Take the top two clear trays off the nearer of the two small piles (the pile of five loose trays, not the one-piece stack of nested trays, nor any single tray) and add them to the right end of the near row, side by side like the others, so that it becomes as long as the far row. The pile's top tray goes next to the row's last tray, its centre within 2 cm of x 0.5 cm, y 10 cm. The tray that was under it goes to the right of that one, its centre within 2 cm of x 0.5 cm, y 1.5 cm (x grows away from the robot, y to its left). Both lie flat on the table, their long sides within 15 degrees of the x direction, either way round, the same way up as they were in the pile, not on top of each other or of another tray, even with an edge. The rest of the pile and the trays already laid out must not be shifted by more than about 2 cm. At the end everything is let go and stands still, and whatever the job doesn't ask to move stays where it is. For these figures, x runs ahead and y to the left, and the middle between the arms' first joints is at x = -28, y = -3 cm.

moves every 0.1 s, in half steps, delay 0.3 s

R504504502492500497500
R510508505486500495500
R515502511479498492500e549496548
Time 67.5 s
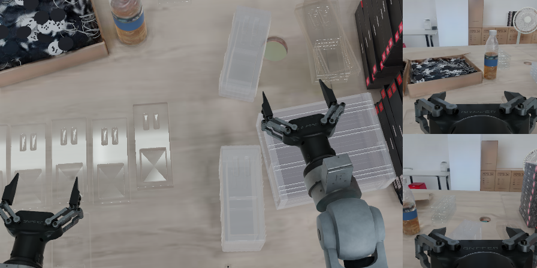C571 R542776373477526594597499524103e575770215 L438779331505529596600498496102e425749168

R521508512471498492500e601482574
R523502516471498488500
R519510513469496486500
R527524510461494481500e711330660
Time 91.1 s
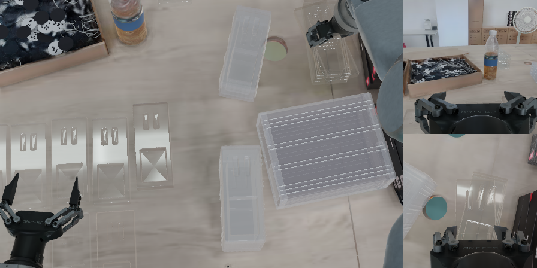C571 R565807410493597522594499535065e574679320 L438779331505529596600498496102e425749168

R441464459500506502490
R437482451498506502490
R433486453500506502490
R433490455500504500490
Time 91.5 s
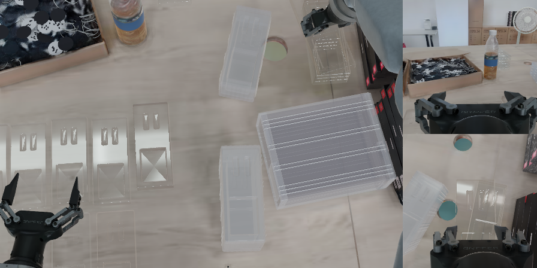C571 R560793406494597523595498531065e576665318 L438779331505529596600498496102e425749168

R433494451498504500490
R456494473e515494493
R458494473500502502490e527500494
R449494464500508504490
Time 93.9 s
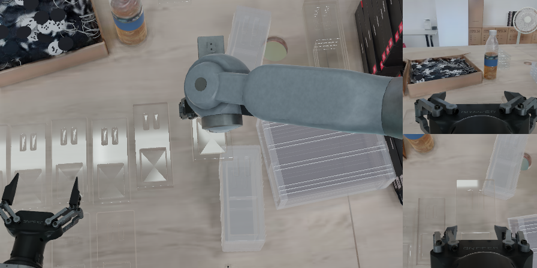C571 R506790360499597524600499509065e583672317 L438779331505529596600498496102e425749168

R463516427
R477508456e506552500
R481508454e510566499
R478516440
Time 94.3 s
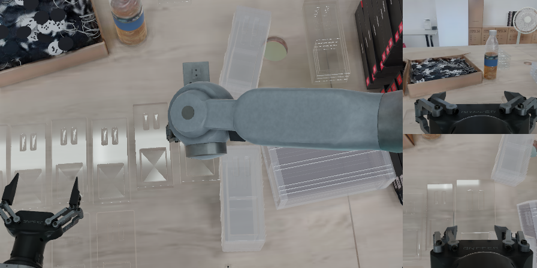C571 R501792350499597524600499509065e584681318 L438779331505529596600498496102e425749168

R473518426
R483508455e494534500
R486510453e494540500
R480516440
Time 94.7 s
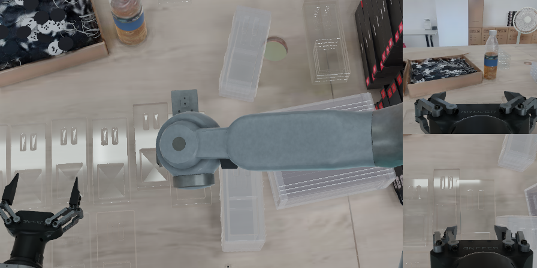C571 R497794340498597524600499509065e584690318 L438779331505529596600498496102e425749168

R475518426
R485510455
R487512455
R484518445
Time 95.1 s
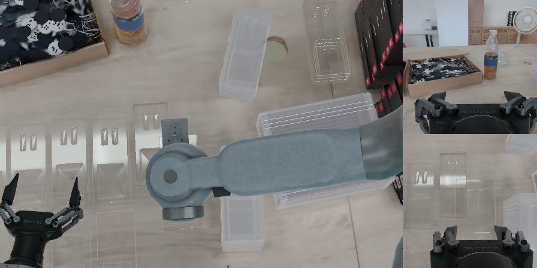C571 R493797329498597524600499509065e582696319 L438779331505529596600498496102e425749168

R477524426e466538501
R487514455e480526500
R487518455
R484526449
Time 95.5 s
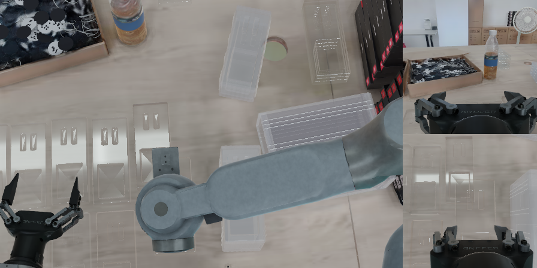C571 R490800319498597524600499510065e577699319 L438779331505529596600498496102e425749168

R481536432
R489522459
R494526471
R494532479
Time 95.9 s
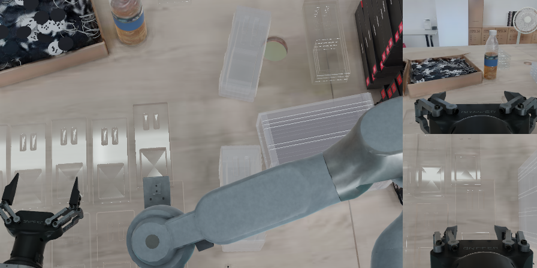C571 R486805309498597524600500510065e572705319 L438779331505529596600498496102e425749168

R496536476
R495528482
R499516490
R500514496
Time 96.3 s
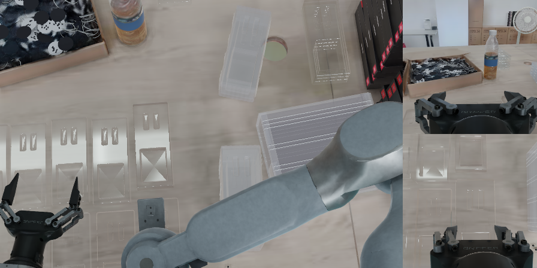C571 R485811303498597524599500510065e567710319 L438779331505529596600498496102e425749168

R500516502e490500501
R500518500e490500501
R500514502
R500514502
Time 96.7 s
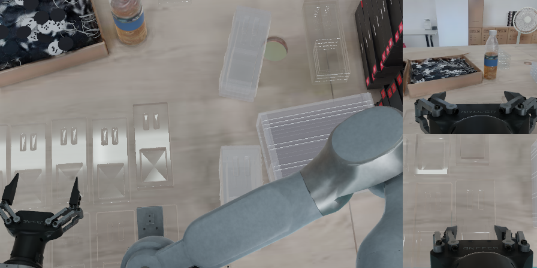C571 R484815301498597523599500510065e565712319 L438779331505529596600498496102e425749168

R502516500
R502514500
R500506500
hold
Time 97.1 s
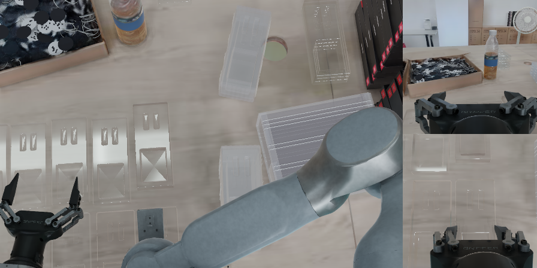C571 R484818301498597524599499510065e564713318 L438779331505529596600498496102e425749168

hold
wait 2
R500500502500500500514
R500500502500500500514
R500500500500500500512
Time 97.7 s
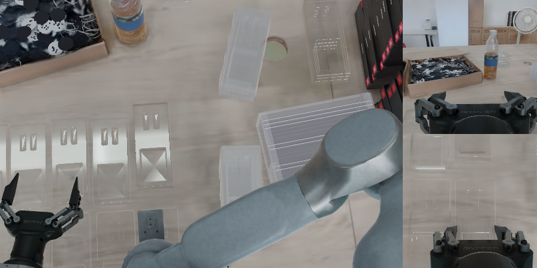C571 R484820301498597524599499510066e564714318 L438779331505529596600498496102e425749168

hold
hold
hold
hold
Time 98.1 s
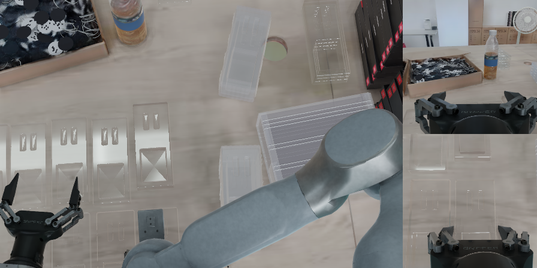C571 R484820301498597524599499510078e564713318 L438779331505529596600498496102e425749168

R500476500
R500454500
R498426502
R500408502
R496416504
R496436502
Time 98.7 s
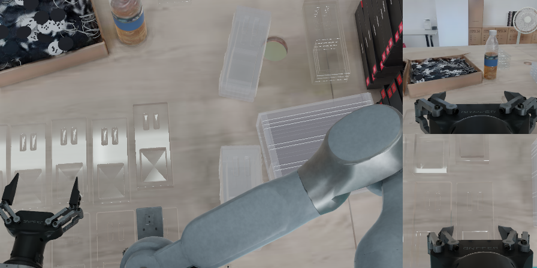C571 R485813301499597523599499510078e565710319 L438779331505529596600498496102e425749168

R500468500
R500488502
hold
hold
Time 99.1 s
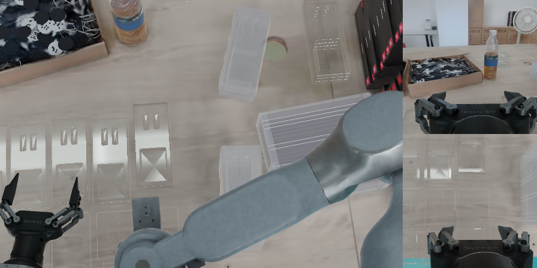C571 R484799301498597524599499510078e566703321 L438779331505529596600498496102e425749168

hold
hold
hold
hold
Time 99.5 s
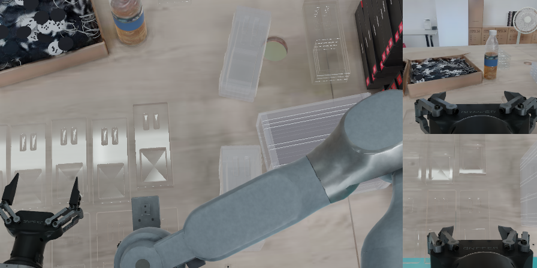C571 R484798301498597524599499510078e566702321 L438779331505529596600498496102e425749168

hold
hold
hold
hold
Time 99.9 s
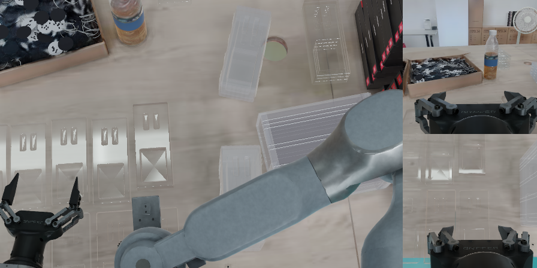C571 R484798301498597524599499510079e566702321 L438779331505529596600498496102e425749168

hold
hold
hold
hold
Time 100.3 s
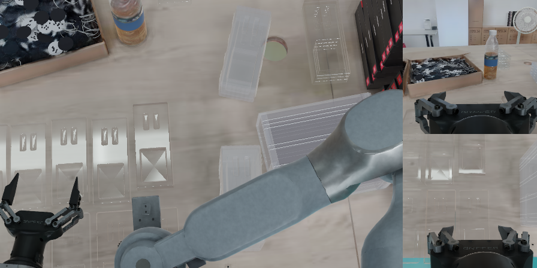C571 R484798301498597524599499510079e566702321 L438779331505529596600498496102e425749168

done
